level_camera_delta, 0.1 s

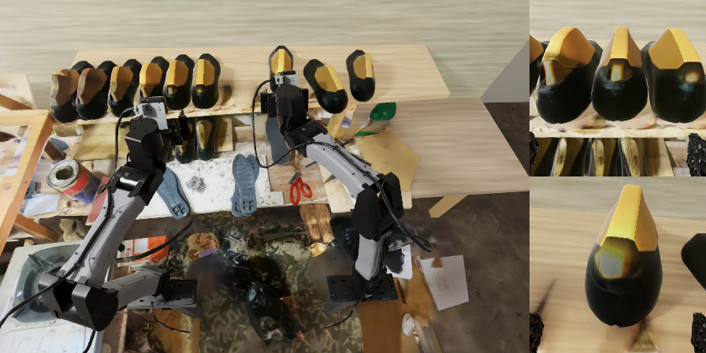R 52 626 686, -8 24 97, 100 -2 9, 94. L -271 582 547, -9 18 98, 100 2 9, 94. Camera 952, 0 85 52, 100 0 0

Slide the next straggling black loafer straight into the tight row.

R499487500505502503500 L504504499499503500501
